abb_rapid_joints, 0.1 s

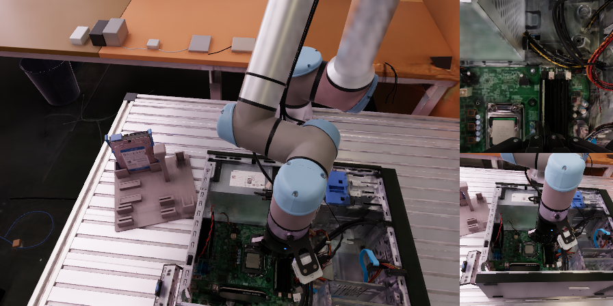R joints 70 -77 124 -137 -90 -19, 481 -36 50, 0 0 -100, 2 100 0, 3. Camera 744 -117 756, -62 -6 -79, -10 100 0
MoveAbsJ [69.8,-77.1,124.1,-137.1,-90.2,-19.2], vmax, fine, tool0;
g_MoveTo 3.3;

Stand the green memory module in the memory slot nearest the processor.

MoveAbsJ [69.8,-76.9,124.0,-136.9,-90.3,-19.1], vmax, fine, tool0;
g_MoveTo 15.7;
